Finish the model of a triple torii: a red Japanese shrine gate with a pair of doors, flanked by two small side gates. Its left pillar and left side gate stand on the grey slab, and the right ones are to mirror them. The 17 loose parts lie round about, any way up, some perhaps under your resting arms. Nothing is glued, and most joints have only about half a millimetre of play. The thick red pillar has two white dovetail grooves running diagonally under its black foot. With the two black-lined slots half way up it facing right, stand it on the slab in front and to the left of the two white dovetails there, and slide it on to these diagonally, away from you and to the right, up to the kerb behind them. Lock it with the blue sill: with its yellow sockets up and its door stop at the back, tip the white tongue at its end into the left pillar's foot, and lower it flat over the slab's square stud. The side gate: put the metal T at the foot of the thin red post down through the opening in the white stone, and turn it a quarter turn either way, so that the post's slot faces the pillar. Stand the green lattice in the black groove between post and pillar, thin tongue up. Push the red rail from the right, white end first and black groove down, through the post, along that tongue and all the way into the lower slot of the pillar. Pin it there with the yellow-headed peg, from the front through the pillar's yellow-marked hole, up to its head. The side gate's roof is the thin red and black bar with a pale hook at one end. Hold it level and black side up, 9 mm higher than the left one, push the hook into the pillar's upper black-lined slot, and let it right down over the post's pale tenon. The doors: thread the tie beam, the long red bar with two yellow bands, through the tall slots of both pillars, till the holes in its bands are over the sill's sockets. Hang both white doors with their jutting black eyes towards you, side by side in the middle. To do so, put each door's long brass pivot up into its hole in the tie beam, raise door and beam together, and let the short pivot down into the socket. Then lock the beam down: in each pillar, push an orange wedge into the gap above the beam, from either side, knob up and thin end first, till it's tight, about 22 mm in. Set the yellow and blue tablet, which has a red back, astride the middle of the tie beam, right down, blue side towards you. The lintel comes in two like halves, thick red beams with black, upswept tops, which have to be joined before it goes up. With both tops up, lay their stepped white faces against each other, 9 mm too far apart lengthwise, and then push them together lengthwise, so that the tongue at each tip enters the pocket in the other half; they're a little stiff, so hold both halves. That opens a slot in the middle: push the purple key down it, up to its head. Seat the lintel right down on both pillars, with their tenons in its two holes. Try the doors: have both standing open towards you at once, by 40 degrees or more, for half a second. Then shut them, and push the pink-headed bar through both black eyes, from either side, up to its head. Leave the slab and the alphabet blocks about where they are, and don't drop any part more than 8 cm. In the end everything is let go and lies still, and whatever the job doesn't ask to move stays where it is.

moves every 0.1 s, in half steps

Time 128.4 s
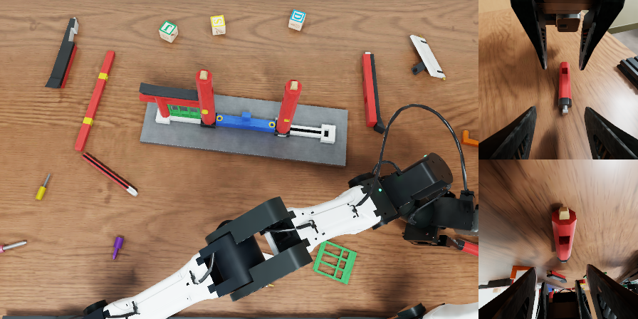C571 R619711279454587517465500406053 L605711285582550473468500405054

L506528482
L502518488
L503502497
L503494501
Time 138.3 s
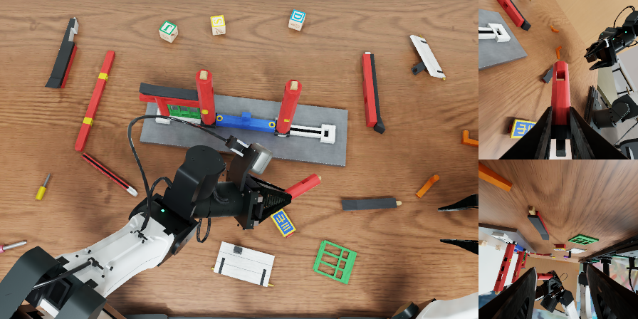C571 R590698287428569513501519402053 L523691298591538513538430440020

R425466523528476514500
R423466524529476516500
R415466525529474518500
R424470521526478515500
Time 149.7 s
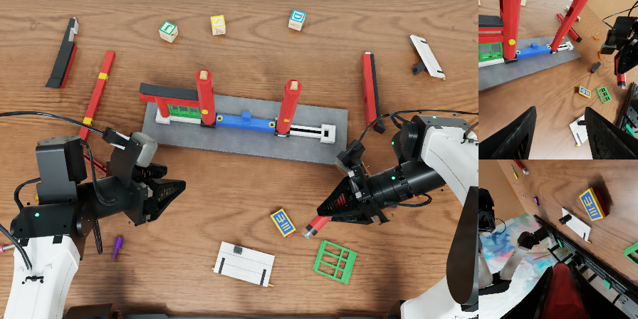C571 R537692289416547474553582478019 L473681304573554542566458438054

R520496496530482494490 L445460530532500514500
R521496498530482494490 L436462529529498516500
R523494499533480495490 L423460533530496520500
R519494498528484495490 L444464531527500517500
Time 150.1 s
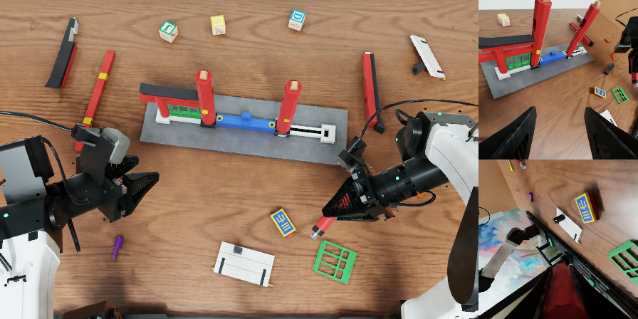C571 R540693290419552473556583493019 L462678307567554551572470438054

R518494501528482495490 L443468529527500517500
R519496503530482494490 L434468528524498516500
R520496507534480492490 L418466533525496518500
R518496501528484495490 L440470528522500515500
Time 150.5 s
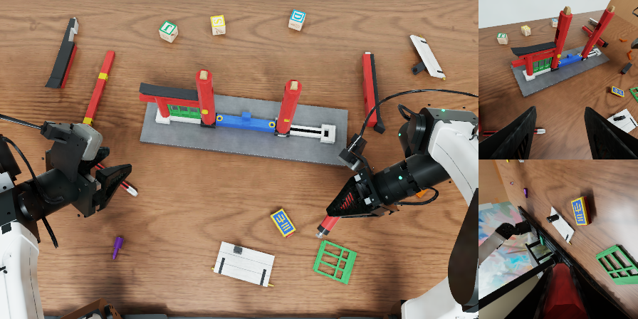C571 R542693291423557472557582507019 L451675310560554559577482439054

R518494506528484495490 L440470528524500516500
R517496510532482493490 L432468529524498516500
R519496514534480492490 L418466531525494518500
R515496511528484495490 L439472526519498514500
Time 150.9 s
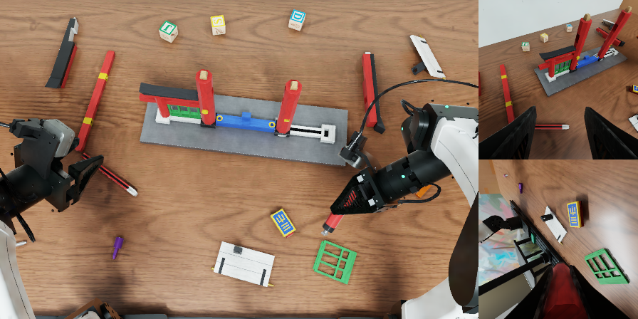C571 R544694292426561472558579521019 L440672313552553567581495441054

R515496515534478494490 L468478518513502510500
R518498521541472493490 L488482514509504505500
R519500529548468490490 L492484512507502501500
R520500533550466490490 L492484512
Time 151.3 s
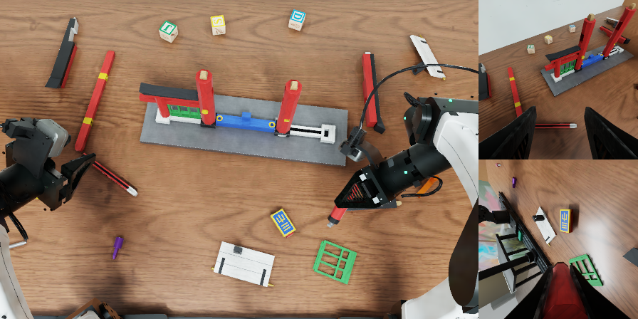C571 R546695296431568475556572542019 L438671313551552568580499441054

R519500535548466490490 L492486512
R517498540548464490490 L494486511
R514500544548464490490 L494488511
R512502547547462488490 L495492509
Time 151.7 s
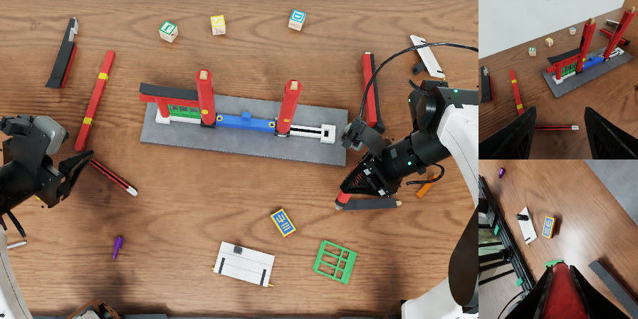C571 R549695304438576483550556567019 L437670315551551569580500440054

R508504549545462489490 L498496505
R505506552543462488490
R503508558541464489490
R503510562539464490490
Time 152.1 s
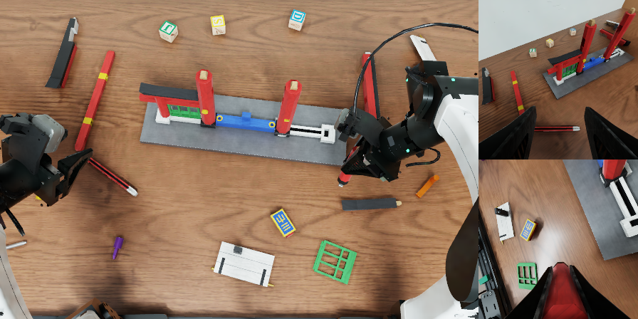C571 R550695314444583491538535585019 L437669315552551569580500440054

R499510570539464490490
R495508576539464490490
R490508578537466491490
R487506577533470490490
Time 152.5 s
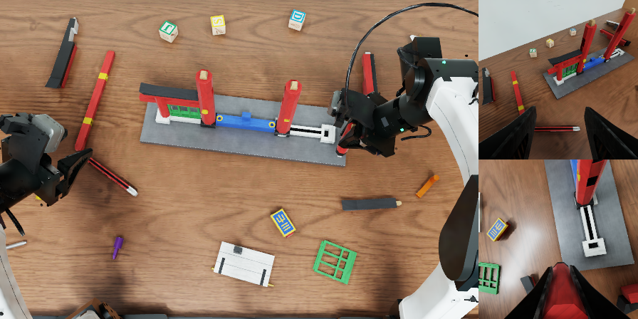C571 R550696328449586500524514596019 L437669315551551569580500440054

R490506552521478493490
R488508542515484494490
R489510540513488494490
R487512540512490497490
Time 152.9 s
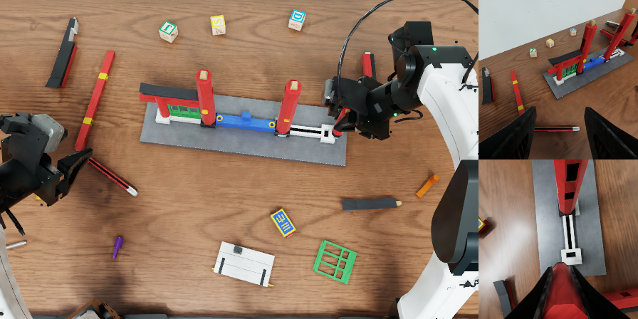C571 R548697336450587504516504599019 L437669315551551569580500440054

R488518529507492497490
R491522519504494498490
R490522513
R491518510
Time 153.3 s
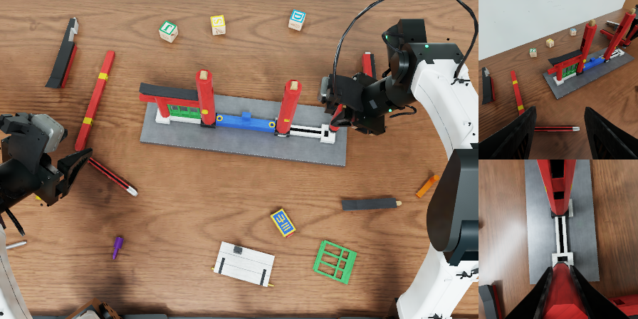C571 R548700339451587505514503599019 L437669315551551569580500440054

R491516508
R492516508504498498490
R492520506
R493520499
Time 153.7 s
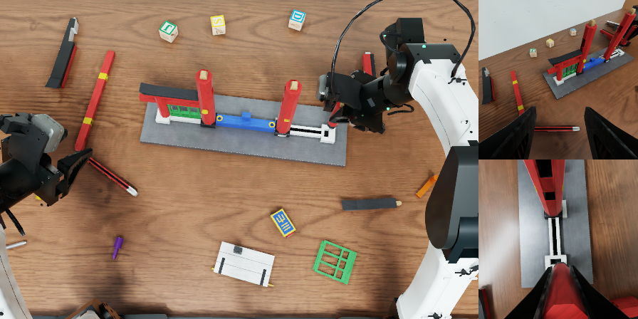C571 R548701341451587507513499599019 L437669315551551569580500440054

R492520492
R493518490
R493516490
R495516489
R495516489
